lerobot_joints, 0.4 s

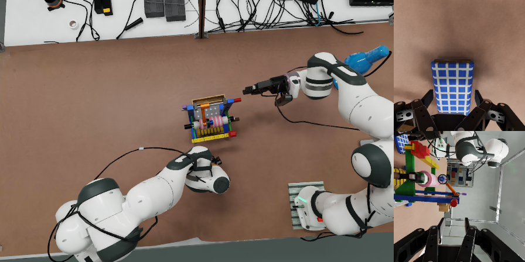R joints 14 25 -6 -115 93 89 126, 532 -169 289, -12 99 1, -6 -1 100, 46. L joints -59 28 -10 -124 38 144 53, 223 25 15, 23 12 -97, -43 90 1, 88. Camera 237 72 1203, 14 -1 -99, -7 -100 0
{"right_j1.pos": 14.2, "right_j2.pos": 24.9, "right_j3.pos": -5.5, "right_j4.pos": -115.4, "right_j5.pos": 93.0, "right_j6.pos": 89.5, "right_j7.pos": 126.4, "right_grip.pos": 52, "left_j1.pos": -58.9, "left_j2.pos": 28.1, "left_j3.pos": -9.9, "left_j4.pos": -123.9, "left_j5.pos": 37.9, "left_j6.pos": 144.3, "left_j7.pos": 52.7, "left_grip.pos": 99}

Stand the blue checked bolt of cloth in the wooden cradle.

{"right_j1.pos": 14.2, "right_j2.pos": 25.0, "right_j3.pos": -5.5, "right_j4.pos": -115.4, "right_j5.pos": 93.0, "right_j6.pos": 89.5, "right_j7.pos": 126.4, "right_grip.pos": 51, "left_j1.pos": -59.7, "left_j2.pos": 28.1, "left_j3.pos": -9.2, "left_j4.pos": -124.0, "left_j5.pos": 37.9, "left_j6.pos": 144.7, "left_j7.pos": 52.7, "left_grip.pos": 100}
